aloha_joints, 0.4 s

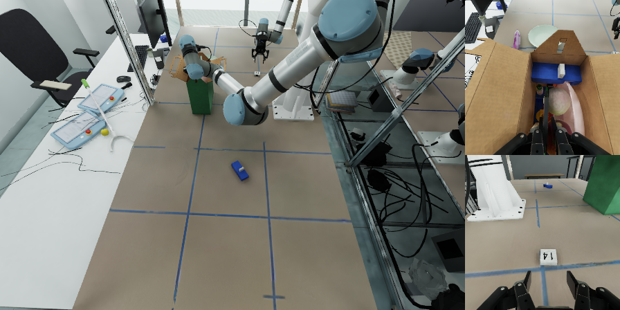R joints 17 -111 88 27 101 5, 208 -441 67, 9 76 -64, 99 -11 0, 66. L joints -50 -148 -66 -121 -134 16, 640 -7 225, 3 -46 -89, -100 -5 -1, 17. Camera 388 1115 996, 1 -56 -83, -100 -3 1
[-0.866, -2.588, -1.150, -2.110, -2.338, 0.280, 0.20, 0.299, -1.937, 1.538, 0.473, 1.769, 0.083, 0.76]

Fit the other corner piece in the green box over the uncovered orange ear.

[-0.933, -2.556, -1.298, -1.966, -2.400, 0.320, 0.20, 0.299, -1.937, 1.538, 0.472, 1.769, 0.083, 0.75]
